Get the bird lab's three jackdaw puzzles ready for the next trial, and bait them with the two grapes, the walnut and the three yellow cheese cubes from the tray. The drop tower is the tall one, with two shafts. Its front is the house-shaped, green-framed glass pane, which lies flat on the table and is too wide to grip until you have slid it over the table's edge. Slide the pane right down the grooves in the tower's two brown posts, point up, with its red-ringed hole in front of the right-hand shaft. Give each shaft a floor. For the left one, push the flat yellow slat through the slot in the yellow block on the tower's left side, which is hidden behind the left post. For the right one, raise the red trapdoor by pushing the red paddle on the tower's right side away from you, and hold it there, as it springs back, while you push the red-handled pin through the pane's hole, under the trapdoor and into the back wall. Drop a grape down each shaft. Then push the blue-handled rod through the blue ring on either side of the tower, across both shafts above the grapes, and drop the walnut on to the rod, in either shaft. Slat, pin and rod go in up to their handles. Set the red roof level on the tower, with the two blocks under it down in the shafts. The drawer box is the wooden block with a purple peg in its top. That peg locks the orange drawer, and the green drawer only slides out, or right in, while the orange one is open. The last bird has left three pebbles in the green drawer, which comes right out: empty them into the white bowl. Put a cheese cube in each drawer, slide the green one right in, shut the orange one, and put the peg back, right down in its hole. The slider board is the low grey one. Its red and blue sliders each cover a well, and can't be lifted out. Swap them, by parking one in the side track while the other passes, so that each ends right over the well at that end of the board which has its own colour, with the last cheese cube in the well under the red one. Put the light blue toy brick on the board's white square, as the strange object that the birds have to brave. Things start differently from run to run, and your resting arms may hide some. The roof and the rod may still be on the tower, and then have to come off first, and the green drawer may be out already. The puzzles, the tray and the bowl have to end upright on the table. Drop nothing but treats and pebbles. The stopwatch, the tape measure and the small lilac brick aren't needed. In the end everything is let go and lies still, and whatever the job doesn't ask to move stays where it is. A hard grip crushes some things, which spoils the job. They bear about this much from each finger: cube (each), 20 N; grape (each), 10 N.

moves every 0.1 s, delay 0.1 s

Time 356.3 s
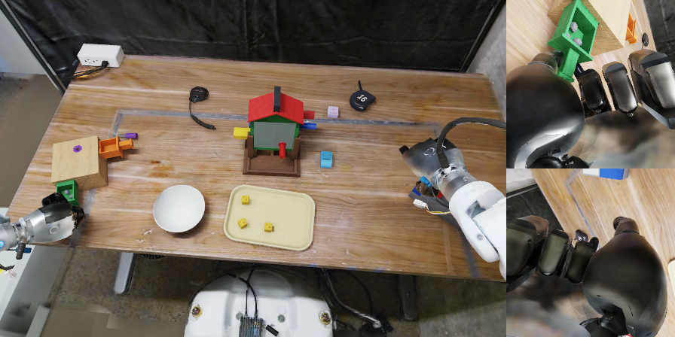C559 R590663347523593527511526404035e630618222 L377710344475561575595500532014e379619228

L508498476500500500489e500487480
L508499474500501500489
L507499478
L506498483
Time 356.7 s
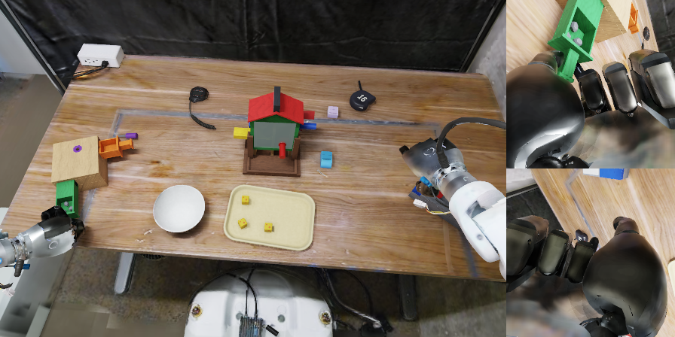C559 R590663347523593527511526404035e630618222 L379710335475562575595501531014e380616221

L504497491
L504496494e499491495
L504496494e498490496
L504497493
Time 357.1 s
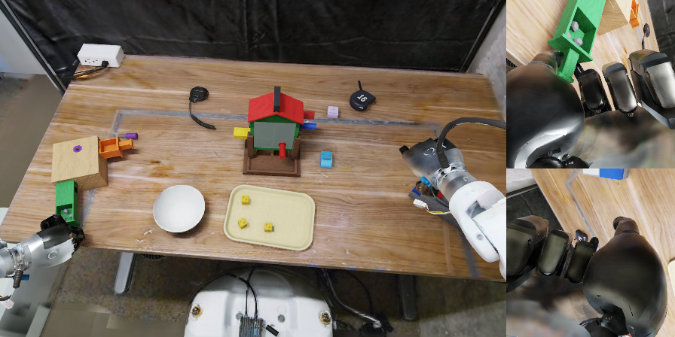C559 R590663347523593527511526404035e630618222 L380710330475562575595500531014e380614217

L504497494
L503496496
L503496496
L503496496
